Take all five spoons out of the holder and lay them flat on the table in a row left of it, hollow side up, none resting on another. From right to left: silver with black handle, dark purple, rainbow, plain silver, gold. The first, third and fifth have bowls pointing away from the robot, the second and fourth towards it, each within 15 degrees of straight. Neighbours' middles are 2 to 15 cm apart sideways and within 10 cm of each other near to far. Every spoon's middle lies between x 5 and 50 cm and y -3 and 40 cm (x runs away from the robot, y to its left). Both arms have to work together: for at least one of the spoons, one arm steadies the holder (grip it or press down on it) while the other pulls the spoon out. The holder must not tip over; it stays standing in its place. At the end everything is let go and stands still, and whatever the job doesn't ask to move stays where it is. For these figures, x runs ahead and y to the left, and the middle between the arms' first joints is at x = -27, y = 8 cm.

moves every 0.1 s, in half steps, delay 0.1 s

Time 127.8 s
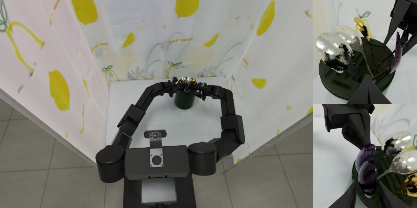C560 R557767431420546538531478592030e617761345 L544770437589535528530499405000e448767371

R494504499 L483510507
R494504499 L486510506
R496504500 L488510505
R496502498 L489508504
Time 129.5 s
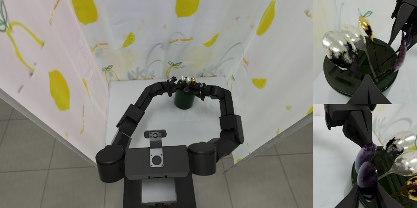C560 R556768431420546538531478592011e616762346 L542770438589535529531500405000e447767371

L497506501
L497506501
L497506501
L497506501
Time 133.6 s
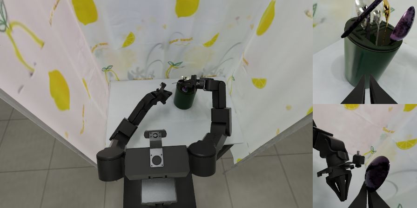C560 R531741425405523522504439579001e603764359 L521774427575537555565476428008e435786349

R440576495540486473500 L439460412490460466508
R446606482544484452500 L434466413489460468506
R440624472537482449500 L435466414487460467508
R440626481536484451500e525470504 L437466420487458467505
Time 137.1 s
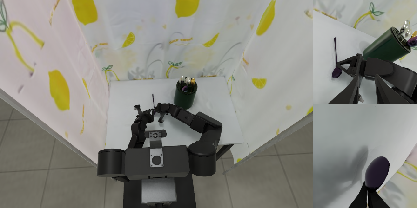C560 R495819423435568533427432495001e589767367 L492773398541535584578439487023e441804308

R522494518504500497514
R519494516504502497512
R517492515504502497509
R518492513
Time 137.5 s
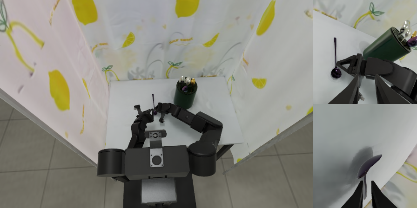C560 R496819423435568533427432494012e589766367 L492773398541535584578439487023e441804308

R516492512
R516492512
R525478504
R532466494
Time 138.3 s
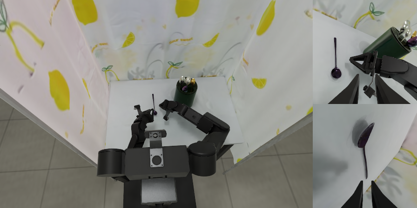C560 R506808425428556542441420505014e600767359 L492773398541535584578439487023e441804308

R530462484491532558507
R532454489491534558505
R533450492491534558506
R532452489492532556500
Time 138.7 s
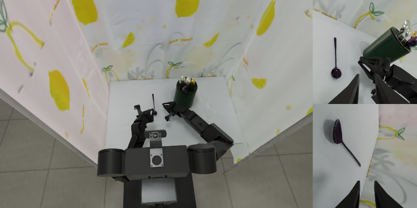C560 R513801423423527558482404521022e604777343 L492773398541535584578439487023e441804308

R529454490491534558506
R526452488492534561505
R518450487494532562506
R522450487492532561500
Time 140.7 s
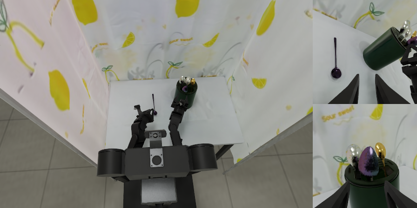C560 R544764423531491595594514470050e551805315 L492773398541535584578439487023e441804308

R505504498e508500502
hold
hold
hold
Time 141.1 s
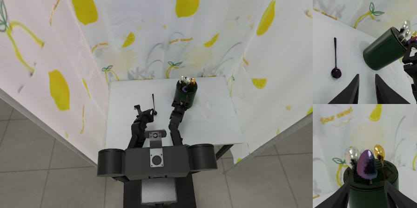C560 R545764423532492594594515469050e552804316 L492773398541535584578439487023e441804308

hold
hold
R509496518499500497500
R515494537
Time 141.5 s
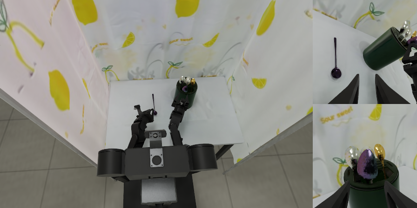C560 R545765424531493595594515470050e553804318 L492773398541535584578439487023e441804308

R521490548500502496500
R522496545e534488553
R521504535e538488541
R510502529499500493500
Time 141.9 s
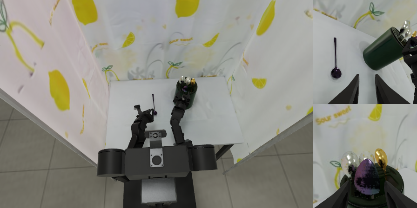C560 R549763432532491594594513469050e556803324 L492773398541535584578439487023e441804308

R500502518
R498506508
R498502504
R498502504
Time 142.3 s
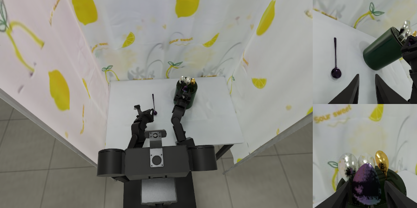C560 R549763433532492594594513469050e559802327 L492773398541535584578439487023e441804308

R498502504
R498502504
R498502504
hold
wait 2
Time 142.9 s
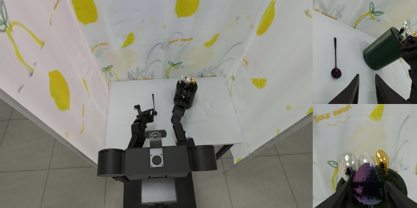C560 R549763434532492594594512469050e559802327 L492773398541535584578439487023e441804308

hold
R500500500500500500460
R500500500500500500460
R500500500500500500465
R500500500500500500466
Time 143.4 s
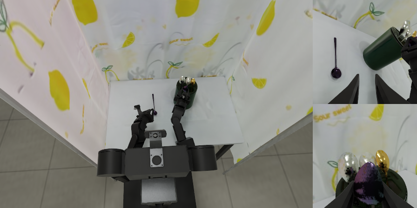C560 R549763434532492594594512469036e559802328 L492773398541535584578439487023e441804308

R500500500500500500465
hold
R500482513491500500490 L504496502504504497500
R498466526480500499490 L508492502504508496500
R496432518489500499490 L504490506506508496500
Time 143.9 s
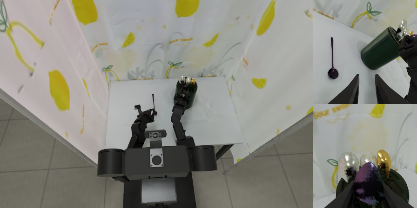C560 R548762437532501595594510468036e559800332 L494772397545533583576438483023e440804309

R496408503 L504486511509510496500
R496396485509500500490e511478550 L500486513510510494500
R495386473517500502490e512478544 L501488516508512493500
R493384470521498499490 L503488517510514494500
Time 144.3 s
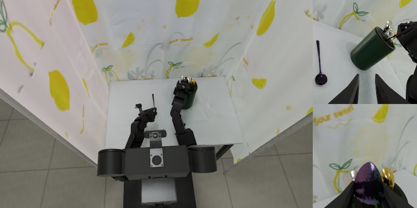C560 R547746437532502595594510468036e558796342 L498768398557524579569435469023e437803310

R498392468520500501490 L504482520513516491500
R491404469516482504490 L505486521512516490500
R484416470511464510490 L505486522512516490500
R495442466508456511490 L509484522512520490500
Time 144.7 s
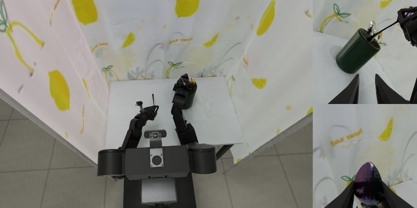C560 R543731434518498598597515483036e563793348 L502762399571509570556433452023e433802313

R499462466508450511490 L507486526513518491500
R511480465506452510490 L507486526513518491500
R512488468504452511490 L510490525512518490500
R508498470501450512490 L509488527512518490500
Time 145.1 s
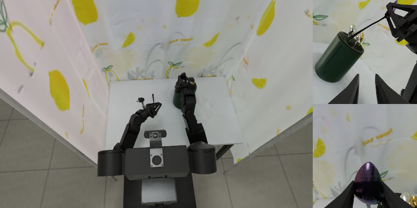C560 R537727430474497596593526526036e577790346 L507757401582494557540436435023e430800320

R509498473502452510490 L509488527510520489500
R512500477500454509490 L508486529512518490500
R506508483497452510490 L511488528512518490500
R509516496493454510490 L514488525512520490500
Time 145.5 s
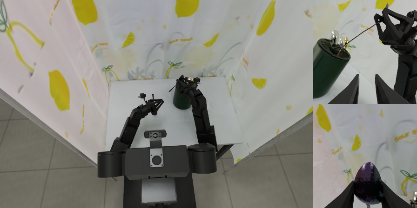C560 R533724422435490576570533564036e590787341 L510751404590481540522441423023e429797328

R510522498491452509490 L516488526510520489500
R507518499493452510490 L522490522510520489500
R507514504493452510490 L523492521509520491500
R501506503495452511490 L525492517506518492500
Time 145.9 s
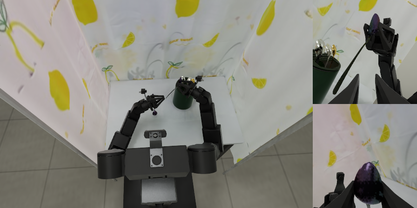C560 R531725417411484543534540585036e595784342 L512747406593470524505448415023e429793337

R496510503496450509490 L526490515506516492500
R491516500495454506490 L521490511504514491500
R492516507493462505490 L521494512504512493500
R492510503496470504490 L518494509503510495500
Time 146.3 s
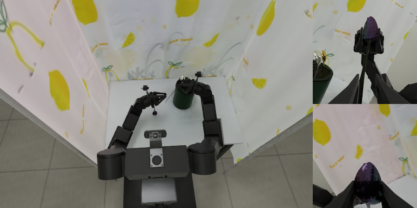C560 R530726415403478509499542591036e596779349 L515744408593464512493453412023e431790344

R491510504496478503490 L518496509502508496500
R493506501496488503490 L513496502502506496500
R491506504 L513500502
R494504499 L510500498
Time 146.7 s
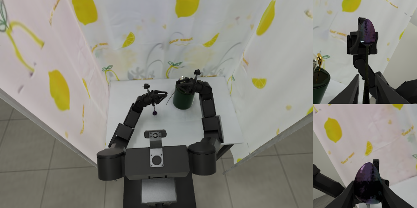C560 R530726416403477501490543590036e595777352 L516744409593463509490455411023e432788347

R494504499 L510498498
R494504499 L510498498
R494504499 L510498498
R494504499 L507500499
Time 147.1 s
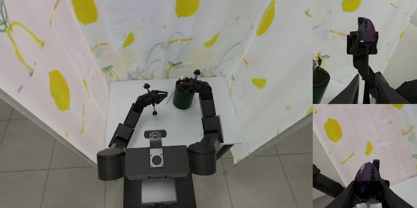C560 R529727416403477500490543589036e595777352 L517744409592463508490455411023e433788347

R496502498
hold
hold
hold
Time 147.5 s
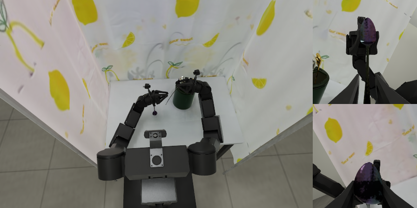C560 R529727416403477500490544589036e595777352 L517744409592462508489455412023e434787348

L513494500496510496500
L526490502493520492500
L539488506496516496500
L540488509495510497500
L530492502496506498500
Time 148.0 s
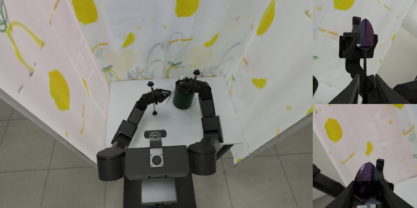C560 R529727416403477500490544589036e595777352 L524741409591458499477452415023e438785352

L524492501
L511496501
L504498502e494492508
Le490494506
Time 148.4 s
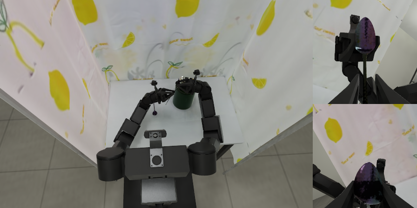C560 R529727416403477500490544589036e595777352 L527739409590457498475452416023e441784354

L497506501
L493506505
L493506505
L493506505
L492504503
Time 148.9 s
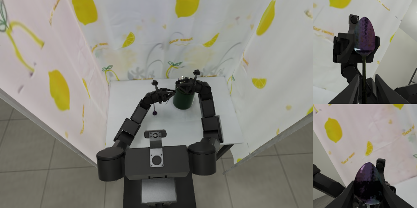C560 R529727416403477500490544589036e595777352 L528739409590457497475452416023e440784355

L495504502
hold
hold
L500500500500500500477
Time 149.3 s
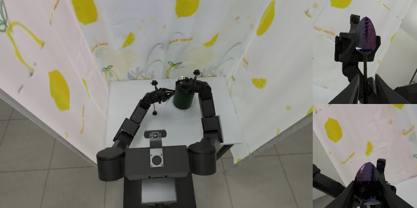C560 R529727416403477500490544589036e595777352 L527740409591458498476452416023e440784355

L500500500500500500476
L498498499501500498490
L499498497503500499494
L501498498502500501494
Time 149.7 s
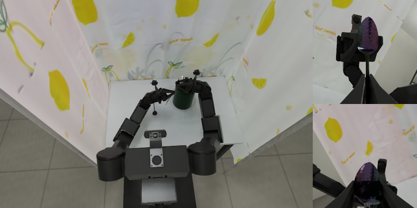C560 R529727415403477500490544589036e595777352 L527740410591458498476451416007e440784355

L501498498500500500494
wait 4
R502500501500500500516
R502500501500500500516
R502498501500500500515
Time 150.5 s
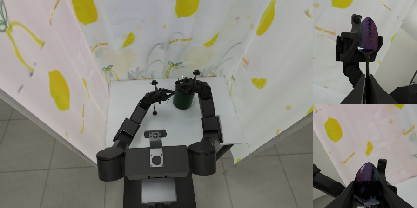C560 R529727415403477500490544589047e595777352 L527740409591458498476452416007e440784355

hold
hold
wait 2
R515504501
R526508502
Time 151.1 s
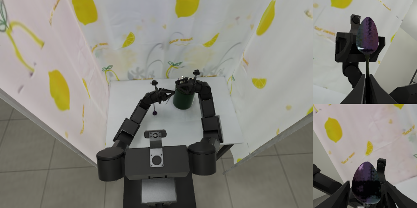C560 R529727415403477499489543589050e596777352 L527740409591458498476452416007e440784355

R541514507499508497500 L496514509498492508494
R556522512496516494500e551486469 L494528517496486513494
R551532514494528486500e558488455 L482542522493478519494
R535542515494536477500 L477556533489470526494
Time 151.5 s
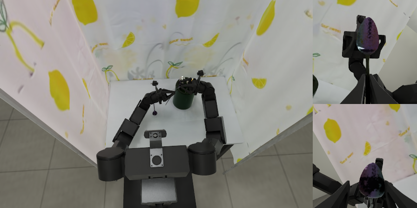C560 R537731419402482511502546589051e600776348 L528745413595468508490448415007e437785352

R521532502496536476495 L468562533489464530494
R521524497499538475495 L472564533489462535494
R527520495502538474495 L472560529490462533494
R524522496499538475500 L473560531490462533494
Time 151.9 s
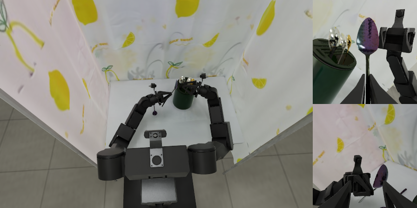C560 R542739423409501540536547580045e607776339 L523762422593497538529443424007e433788347

R520522496499538475500 L470562530488464534494
R519520494500538473500 L468566529488464537494
R519520494500536473500 L464568527488464537494
R516518495502536474500 L462572523487464536494
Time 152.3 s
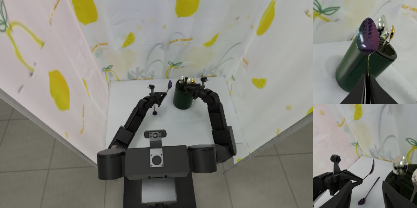C560 R548746426427519566567541562044e610777333 L513776431573526563566450444007e432790344

R514520498499536475494 L453572523487464536494
R507524495496532476494 L448572523487466536494
R503528495496532476495 L445576526487466536494
R500532496496534476500e475518510 L440582531484464537494
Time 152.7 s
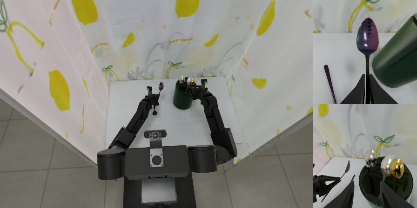C560 R556752429458533585590526535037e609778332 L500790437542547578590468471007e433790344

R493532496495532478500e467522517 L437588533483462539494
R487532498494530481500 L438578539486464538494
R495526502496528480500 L460572531486472529494
R493518505498526481500 L470574525488476525494
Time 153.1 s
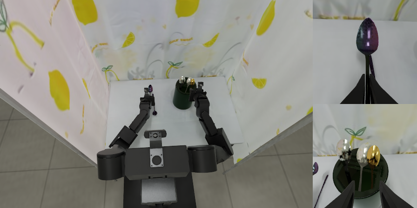C560 R560760429490542590599509506036e604781335 L484807443505561579600492500007e435789347

R496518512498524486495 L487566513492486516494
R492520516496518489495 L504556506493496505494
R499524524496512491500 L508536502
R494520530 L512530499
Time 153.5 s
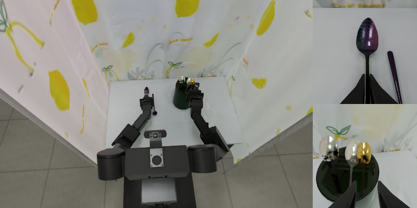C560 R561763431508543590600500491030e600782339 L480817446494564577600501507007e438788349

R497512519 L513524500
R496508509 L513526497
R491502504 L512520495
R492502503 L510514494
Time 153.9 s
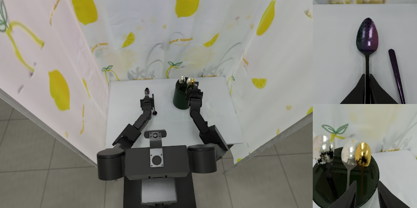C560 R561764433509543590600499490030e599782340 L480819446494563577600501507007e439788349

R492502503 L511510496
R492502503 L511508496
R494500504 L511508496
R496500503 L508504497
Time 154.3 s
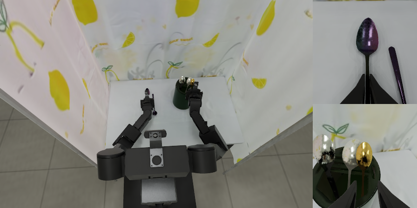C560 R561764434509543590600499491030e599782340 L481820446494564577600501507007e440789348

L503504499
hold
hold
hold
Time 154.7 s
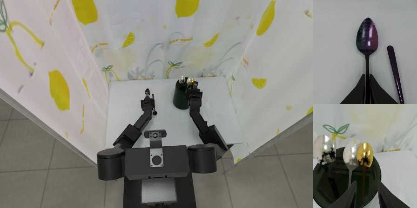C560 R561764434509543590600499491030e597783341 L482820445495564576600500507007e440789348

hold
R497506510504508500500 L502500501500500500516
R496514521509514500500 L500500500500502500516
R493522528506512501500 L500500500500500500513
R501522530505510498500
R510512529504508497500 L498486495
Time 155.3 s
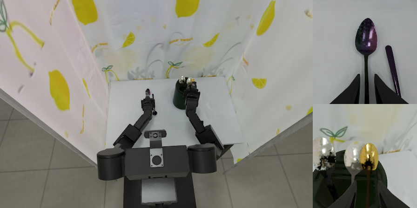C560 R559767439515537592599501484030e593785342 L482820445495564576600500506021e440789348

R508512524 L500474491
R507506521 L500462491
R507506517 L503454490
R506508510 L499468493505504503500
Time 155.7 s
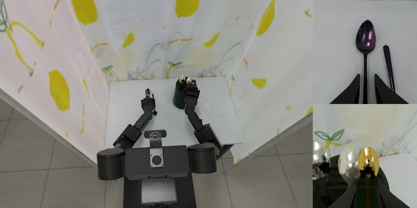C560 R560768443517536592598500482030e592785344 L483816443496566575600498508021e440789348

R507508504 L494486499505504503500
R506506501 L491498500
R506506501 L492500498
R506506501 L494500499
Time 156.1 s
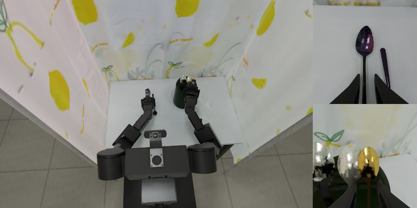C560 R560768443517536592598500482030e591785345 L483814443496565576600498507021e439789348

R506506501 L494500499
R504506500 L496500498
R504506500
R503506499
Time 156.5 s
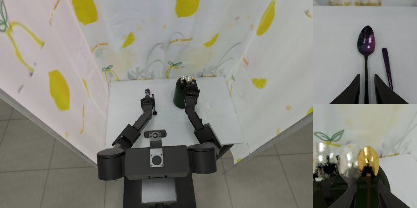C560 R560768444517536592598500482030e591785345 L482814443496565576600499506021e438788348

hold
hold
hold
hold
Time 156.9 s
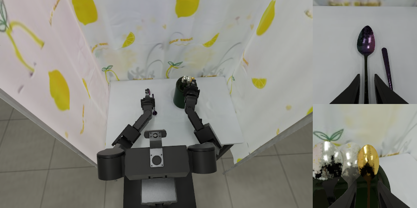C560 R560769444517536592598500482030e592784344 L482814443496565576600499506021e438788348

hold
R504496502500484500489
R506496501500468500489
R524492501503484495495
R528496503503500495500
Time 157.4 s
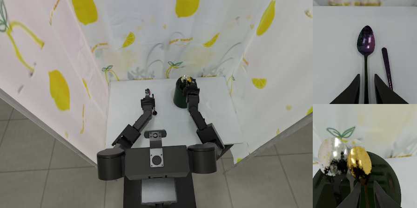C560 R560769445503538592600501496019e595783343 L482814443496565576600499506021e438789348

R504496502
hold
R501494498
R501494498
